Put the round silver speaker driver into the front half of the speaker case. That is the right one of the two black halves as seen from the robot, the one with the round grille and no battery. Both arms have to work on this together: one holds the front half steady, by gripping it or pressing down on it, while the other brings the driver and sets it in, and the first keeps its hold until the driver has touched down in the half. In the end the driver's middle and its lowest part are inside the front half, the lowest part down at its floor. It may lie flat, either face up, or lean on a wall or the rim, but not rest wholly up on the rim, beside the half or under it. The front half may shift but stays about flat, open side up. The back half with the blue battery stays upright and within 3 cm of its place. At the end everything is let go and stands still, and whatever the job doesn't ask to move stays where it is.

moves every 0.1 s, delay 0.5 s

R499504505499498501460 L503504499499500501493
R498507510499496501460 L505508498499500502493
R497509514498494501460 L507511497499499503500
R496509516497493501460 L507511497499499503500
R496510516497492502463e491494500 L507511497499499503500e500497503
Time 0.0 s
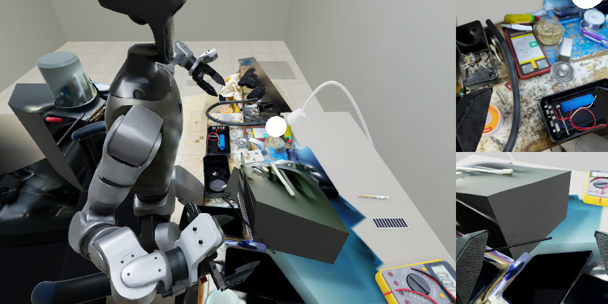C543 R509601301584527546546507412083e438603307 L496603435576560474472494404082e432597429

R496510516497492502480e491493499 L507511497499500503500e500496503
R497509516498492501500 L507511493498501503500
R498508516499493500500 L508510494499500502500
R497509515498494501500 L507510494499499503500
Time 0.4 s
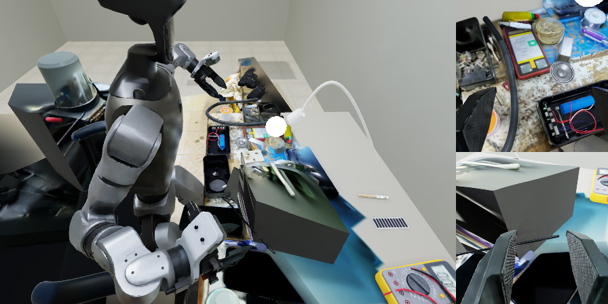C543 R508603303582528549549507413029e437603308 L498605435575561473472491404076e433598429

R496510515497494502500 L507510493499499503500
R495509516497493502500e493494499 L507510494500499503500
R495509516497493501500e492493499 L506511494500500503500
R497506512498494500500 L504508496
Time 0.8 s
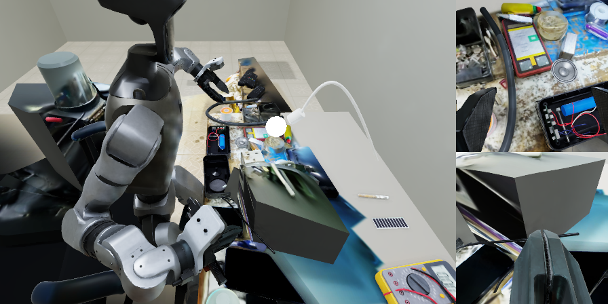C543 R507607309577531556557506418000e435602309 L500609434573563474475489404076e434598429

R498505513499495500500 L504508496500499502500
R496507513498495501500 L505508495500498502500
R495509515498494501500 L506509494500498502500e503500502
R495508516498493501500 L506509493501498503500e503499502
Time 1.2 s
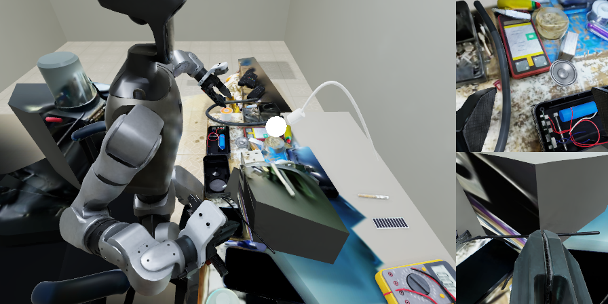C543 R505611314572535560563505422000e434601310 L503613431571566473476486404076e436599430

R495509516497493501500e496495499 L505508490
R495509516497493501500e495495498 L506509491500499503500
R496507514498494501500 L505507492
R496506515498495501500 L504507492500499502500
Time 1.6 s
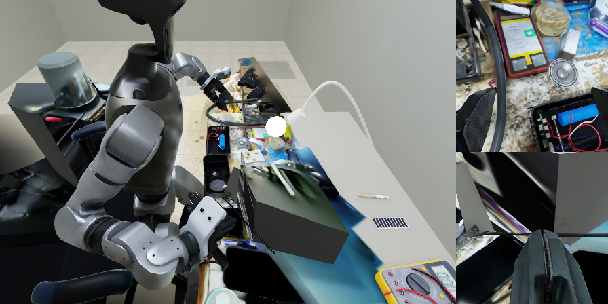C543 R505613318569536563566505425000e433601310 L504616431570567475479486403076e438600430

R495506515497495501500 L503508492500499502500
R495507516497494501500 L504508491501498502500
R495507517497494501500 L504508491
R495508517498494501500 L504507492501498502500e504502500
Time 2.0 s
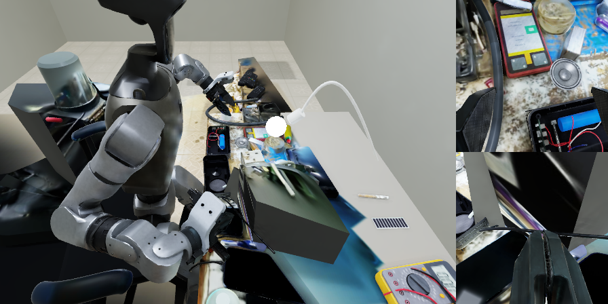C543 R503616323563539567572504430000e432600310 L506619429568569477481486403076e440601430

R494507517498494501500 L505508493502498502500e504501501
R495507516498494501500 L505507488500500502500
R494507516497494500500 L504507489500499502500
R494507517497495500500 L503507489500498502500
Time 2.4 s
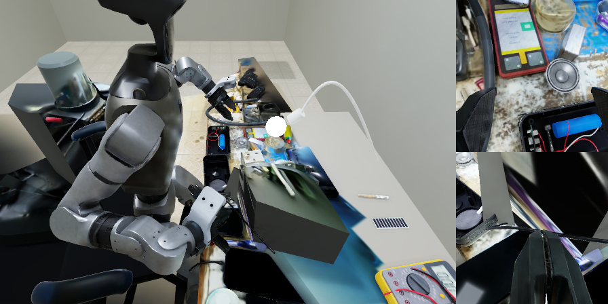C543 R502619328558542570576504435000e431600310 L508622425567571478484485402076e442603429

R494507517497495501500 L503507489501499502500
R495506518497494501500 L503507487501500502500
R494507518497494501500 L503507488501499502500
R494506517498494501500 L503506487500499501500
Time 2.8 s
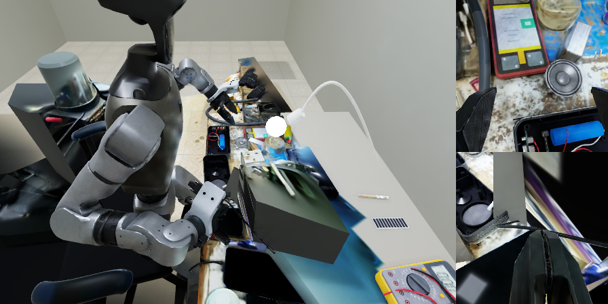C543 R500622333553545572580503440000e431600311 L509625424565574482488486402076e444605428

R495505516498495501500e500498496 L503506488499499501500
R496503513499496500500 L503504490
R496503512499496500500 L503504491500500501500
R496503512499497500500 L503503491501500501500
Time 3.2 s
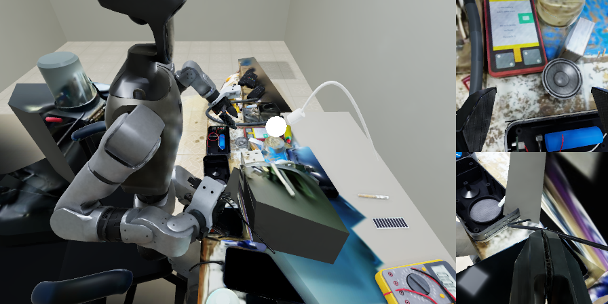C543 R499625337549548573582502443000e431600311 L510628422564575486491489401076e446606427

R496504512498497501500 L502503490500500501500
R496503512498497501500 L502502490500500501500
R496503511499497500500 L502502491
R497501510499497500500 L502502491500500500500e499497503
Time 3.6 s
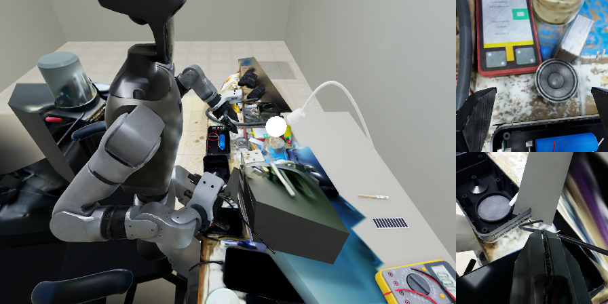C543 R498627342544551574585502448000e431600310 L511630419563577488495489401076e447607426

R498501509499497500500 L502502492e497496505
R498501509 L502501492
R498500508500497499500 L503499492499500500500
R498500508 L503499494
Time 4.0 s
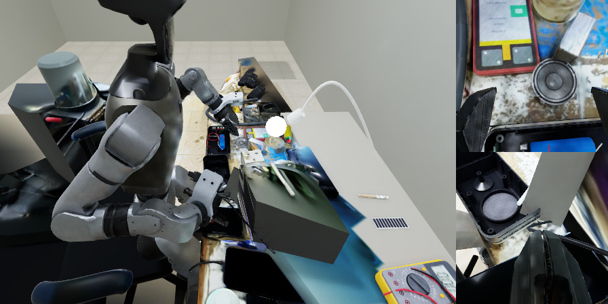C543 R496630344541554573587502450000e431600310 L511631417562578490496491401076e448608425

R498499508500498499500 L501500492e498493509
R498500507 L500501495e494489512
R498500507500498500500 L502500493500500499500
R498499508 L505499491
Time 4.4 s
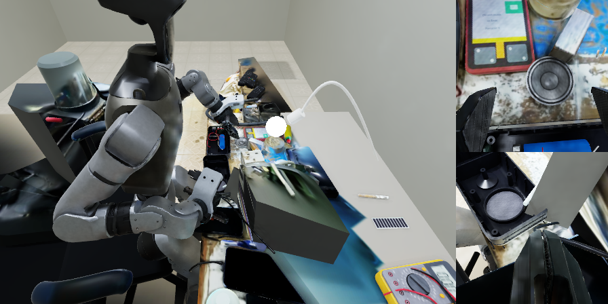C543 R496631346539555573587502452000e432600310 L511632416562578492498491400076e447607426

R498499508500498500500 L503499493e500494507
R498500507 L502499494e499491509
R499499507500498500500 L502499494499500500500
R499499507 L503499493
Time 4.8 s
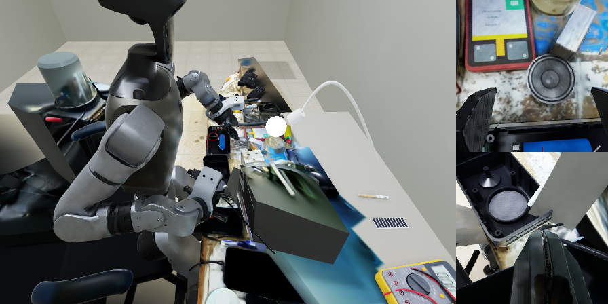C543 R495632347538556573588501453000e432600310 L511633416560580493498493400076e447605428

R498499508500498500500 L503499494
R498499507 L502499495
R499498506 L502498495e501497503
R500497505 L502498496e500497504
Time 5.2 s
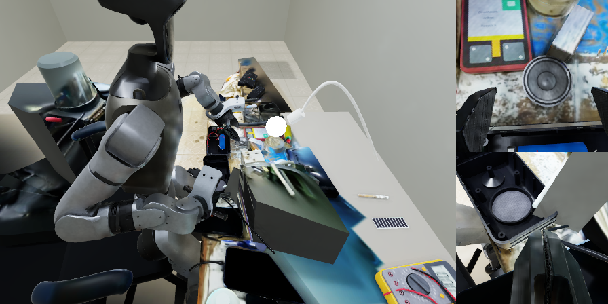C543 R495632349537557573589502454000e432600311 L512634414560580494499493400076e447604430

R500497504 L501498496
R499497504 L502498496
R499497504 L501498497
R500497503 L501498498
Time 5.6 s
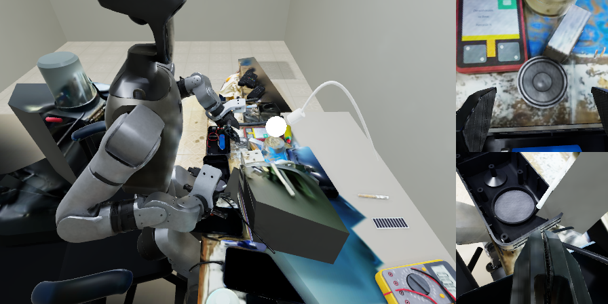C543 R494633350536558573589502455000e432601311 L512634414560580494500493400076e447604430

R500498502 L501498498
L501498499
hold
hold
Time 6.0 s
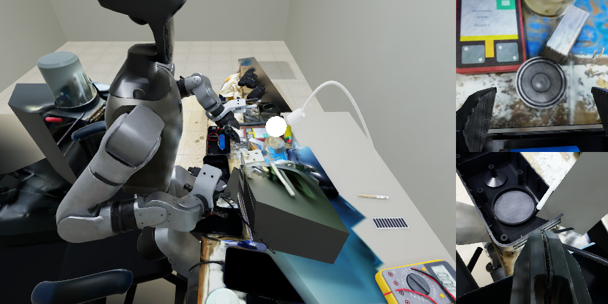C543 R495633350536558573589502455000e432601311 L512634413560580494500492400076e447603430

hold
hold
R500504504 L501503501501498503500
R501509508 L502507501500498505500
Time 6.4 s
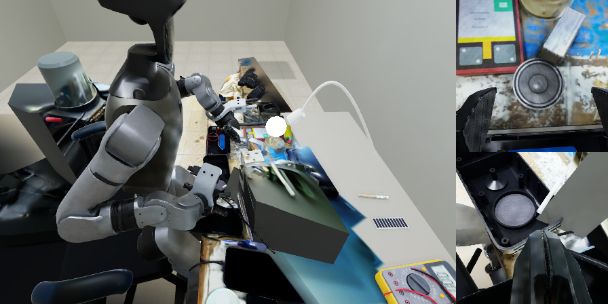C543 R495632351536557574589501455000e432601311 L512634413560579493499492400076e447603431

R502513510 L502511500499498508500
R501511507 L499510500499498507500
R500509504 L500512500499498509500
R500509501 L502514500499497511500
R500509501 L503518500499497511500
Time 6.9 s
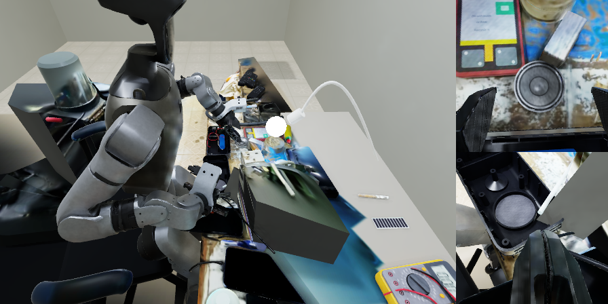C543 R495633351536557574589501455000e433601311 L513634413560580494500492400076e448603431

R500508500 L501520499499497511500
R500506500 L499514500499498507500
R500509499 L499510499499499504493
R499512499 L499509499500500502493
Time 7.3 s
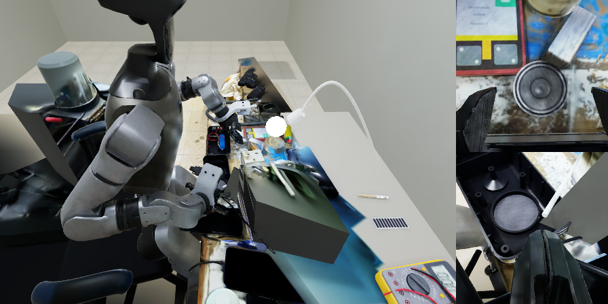C543 R495636354536557574589502455000e433602312 L515636413554584495504492400076e453604431

R499512498 L500507500500500501493
R497510496498501503500 L500504501
R497510495498502504500
R497510495498502504500
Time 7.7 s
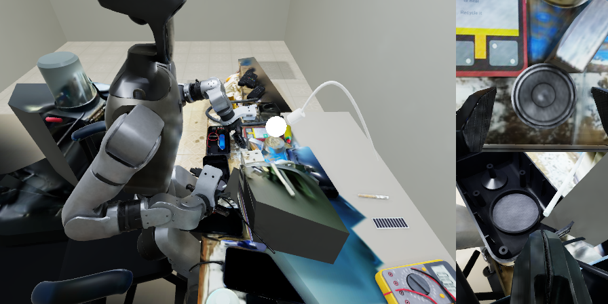C543 R495637355536556575590500456000e434603312 L515641413545589496508492401073e458604430

R497510495498502504500
R497510495498502504500
R497510495498502504500 L499501500500500500471
R497510494498502504500 L499500500500500500471
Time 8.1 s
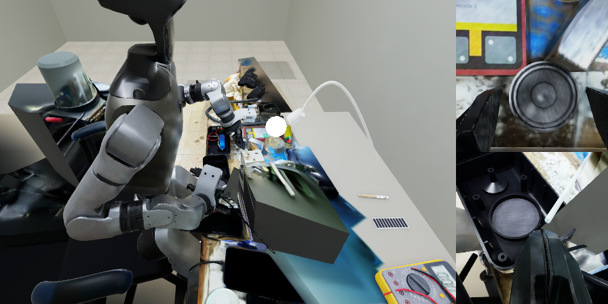C543 R496638356536554576591499457000e434603313 L515643413545589496508491401066e458605430

R497509494497502505500 L500500500500500500483
R497509494497502505500 L500500500500500500487
R497510494497502505500 L500500501501500500487
R496510494497502504500 L500500500500500500487
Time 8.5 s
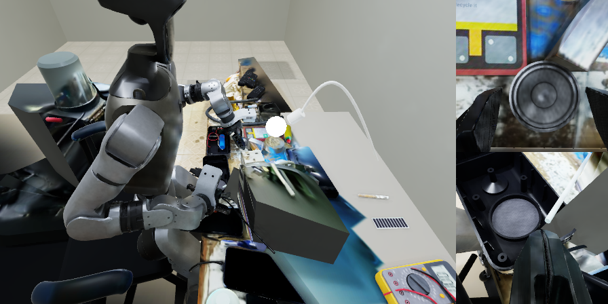C543 R496638356537554576591498458000e434603313 L515643413544590496508491401060e458605430

R497510494497502504500
R497510494497502504500 L500499500
R497510494497502504500 L499494500500501499490
R497510494497502504500 L497489500499502498490
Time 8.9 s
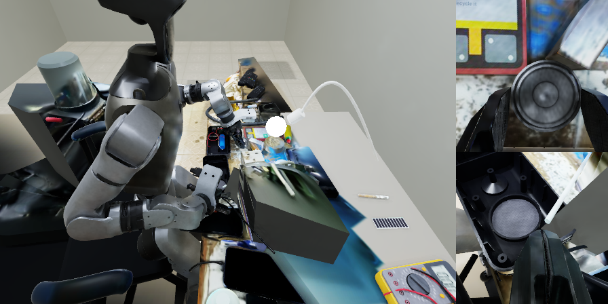C543 R496638356537554576590499457000e434603313 L515643413544590496508491401051e457605430

R497510494497501504500 L496484498498504497490
R497510494497501504500 L496482496498504496490
R496510494497502504500 L496482494498505496490
R496510494497502504500 L497483493497504497490e495487512
R497510494497502504500 L497485491497505496490e496487511
R497510494497502504500 L497487488496505496490
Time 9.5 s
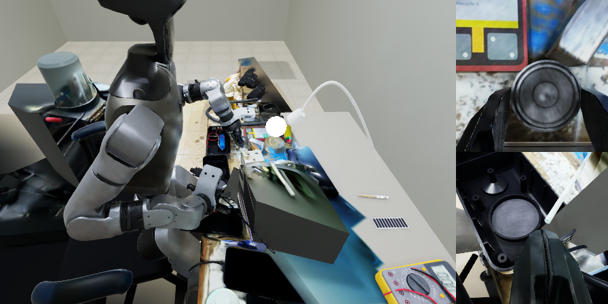C543 R496638356537554576590499457000e434603313 L514641413545589495506491401051e456604431

R496510494497502504500 L496487483495506496490
R496509494497502504500 L498487487497505496490
R497509494498502504500 L497489486497505496490
R497510494497501504500 L496491486497505497490
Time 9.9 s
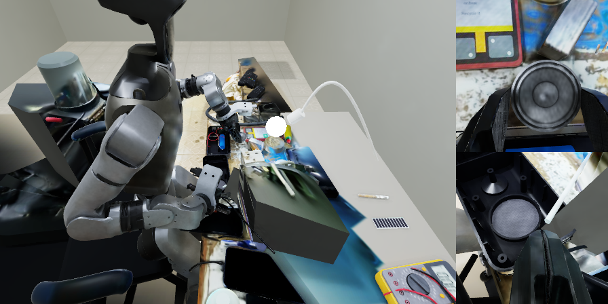C543 R496638356537554576590499457000e434603313 L513635412548587492500491400051e455601434

R496510494498502504500 L495492485497506497490e496492505
R497509494498501504500 L495493485496506498490e497491506
R497508495498501504500 L495496484497505498490
R497509494498502504500 L496498482496505499490
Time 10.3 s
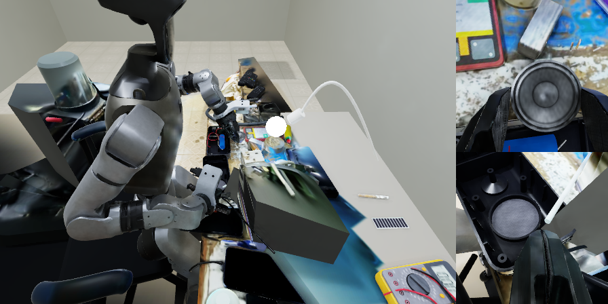C543 R496638356537554576590499457000e434603313 L511632407551585485492487401051e453599435

R497509494498502504500 L494499482497505499490
R497508494498502504500 L494500484497505500490
R497508494498502504500 L494500484497505500490e501495503
R497509494498502504500 L494501484498506500490e502494505
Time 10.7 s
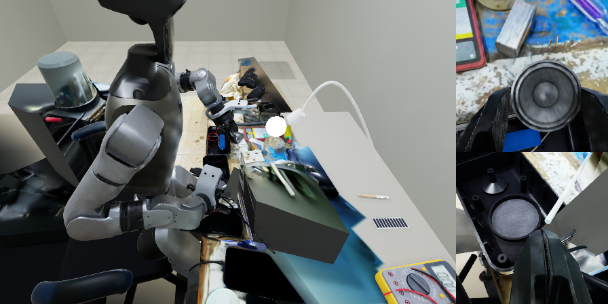C543 R496638356537554576590498457000e434603313 L509630403552583479486484402051e452598436

R497509494498502504500 L494500482497506500490
R497508494498502504500 L495499482496505500490
R497508494497502504500 L494500484497505500490
R497509494497502504500 L494500483497506500490
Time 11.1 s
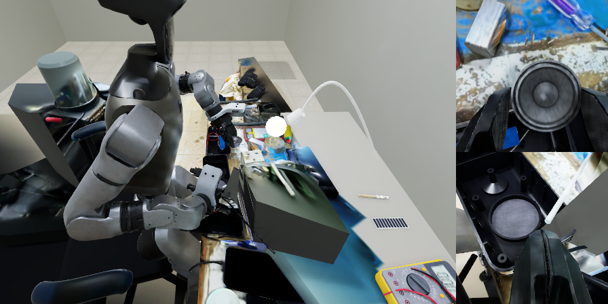C543 R496638356537554576591498458000e434603313 L507630397551582473479481404051e453598436

R497509494497502504500 L493500483497507500490
R497509494497502504500 L493501483498507501490e506499501
R497509494497502504500 L493501483498506501490e506499501
R497509494497502504500 L493501483497506501490
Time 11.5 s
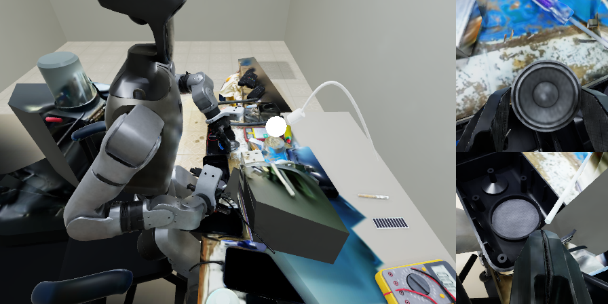C543 R496638356537554576591499458000e434603313 L505630391549581467472478406051e454598436

R497509494497502504500 L492501483497506501490
R497509494497501504500 L493500483497506501490
R497509494497501504500 L493500483498507500490
R496509494498501504500 L492501483498507501490
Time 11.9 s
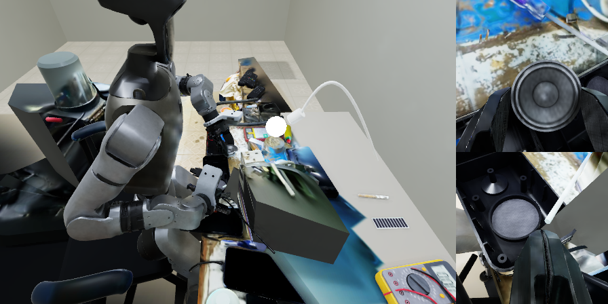C543 R496638356537554576590499457000e434603313 L503630386546580462465477409051e455599435

R496509494498502504500 L491502483498507501490
R497509494498502503500 L491502484498507501490
R497508494497502504500 L494502490499504501490e505499500
R497509494497501504500 L495501490499504500490e506498501
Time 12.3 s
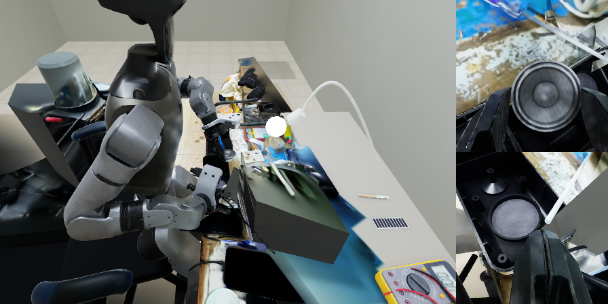C543 R496638356537554576590499457000e434603313 L501630381543579456459474413051e457600435

R497509494497502504500 L495500488498504501490
R497509494497501504500 L494500486497505501490
R497509494498501504500 L494500487498504501490
R497509494498501504500 L495501490499504501490
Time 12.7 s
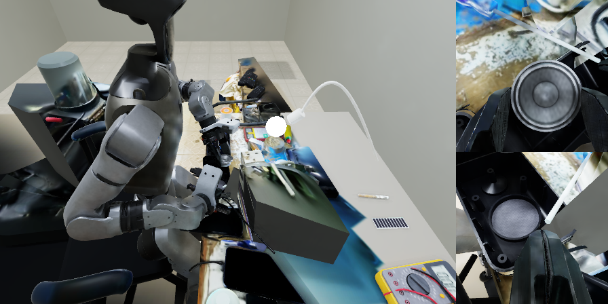C543 R496638356537554576590498457000e434603313 L499630376540579452453472416051e459601433

R497509495498502504500 L495502491499504501490
R497508495497502504500 L495502493499503501490
R497509494497502504500 L496501493
R497509494497501504500 L496501493499503501490
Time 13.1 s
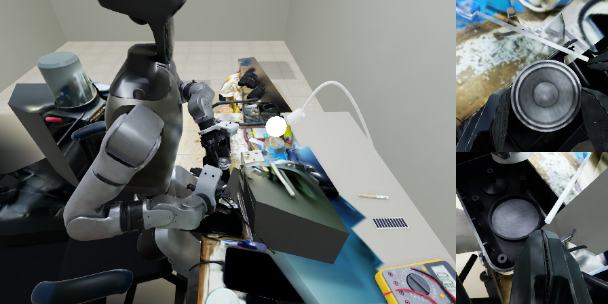C543 R496638356537554576590499457000e434603313 L498630373537578449449471419051e461602433

R497509494497501503500 L496501493499503501490
R496509494497501504500 L496501494
R497509494497501503500 L496501494499503501490
R497509494497501503500 L497501494
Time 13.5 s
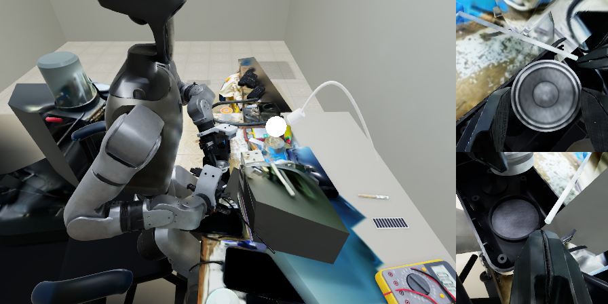C543 R496638356537554576590499457000e434603313 L497630370535577447447471421051e462603432

R497509494497501504500 L497501494
R497509494498501504500 L497501494499502501490e505498501
R497509494498502504500 L497501495e505497502
R497508494498502504500 L497501494499502501490
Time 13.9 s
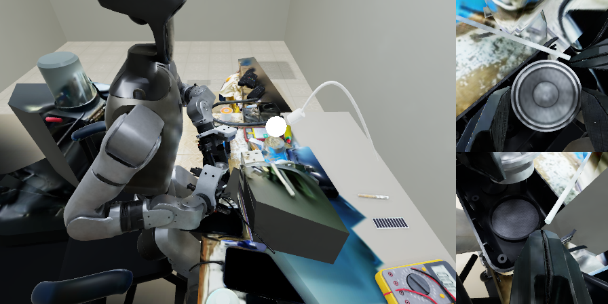C543 R496638356537554576590499457000e434603313 L496630369534577446445470422051e463603431

R497508494497502504500 L496500493
R497508494497502504500 L497500494499502501490
R497509494497502504500 L497500494499502501490
R497509494497501504500 L498501495
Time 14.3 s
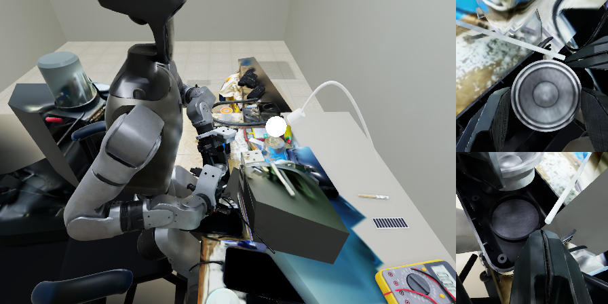C543 R496638356537554576590499457000e434603313 L496630367533577446442471424051e464604430

R497509494497501503500 L497501496
R497509494497501503500 L498501498
R497509494497501503500 L499500498
R497508494498501503500 L499500498
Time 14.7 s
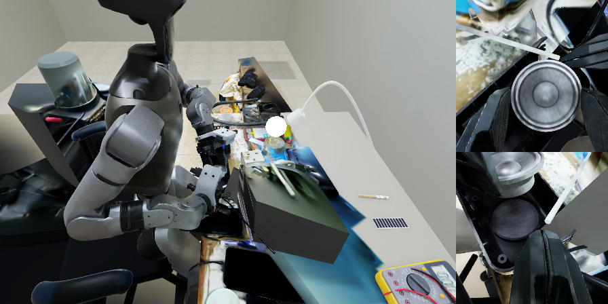C543 R496638356537554576590499457000e434603313 L495630366531577445441470425051e465604430

R497509495498501504500 L499500498
R497509494498502504500
R497509494498502504500
R497508494498502504500
